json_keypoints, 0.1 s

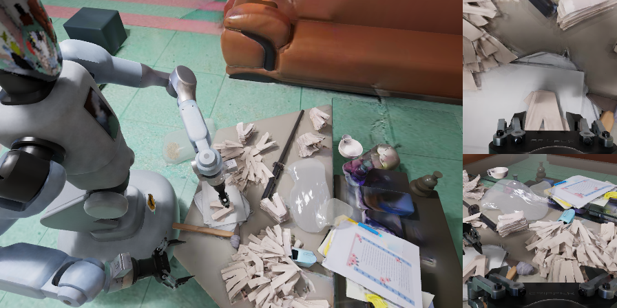R 304 -328 259, 79 22 -57, 26 -97 -2, 103. L 437 -67 79, 18 -8 -98, 19 -98 12, 57. Camera 409 -527 1086, 6 57 -82, 99 -11 0
{"right": {"points": [208.5, -354.8, 327.3, 287.9, -268.9, 260.0, 319.5, -388.1, 258.1]}, "left": {"points": [416.1, -56.9, 196.5, 444.3, -104.4, 83.3, 430.1, -29.3, 74.4]}}

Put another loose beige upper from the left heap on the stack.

{"left": {"points": [393.2, -66.5, 227.6, 422.0, -116.6, 115.0, 407.2, -38.4, 105.0]}}
